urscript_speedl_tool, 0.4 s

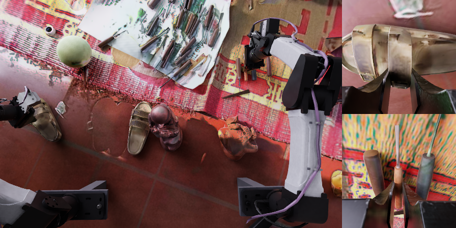R 359 814 340, 0 98 20, 100 0 -1, 11. L -570 770 106, 28 94 20, 62 -1 -79, 28. Camera 835, 1 99 15, 100 -1 0

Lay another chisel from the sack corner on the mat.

speedl(in_tool([-0.002, 0.000, 0.001, 0.00, 0.00, 0.00]), a=5) # right
rq_move(255) # right
speedl(in_tool([0.000, -0.001, 0.001, 0.00, 0.00, 0.00]), a=5) # left
rq_move(255) # left
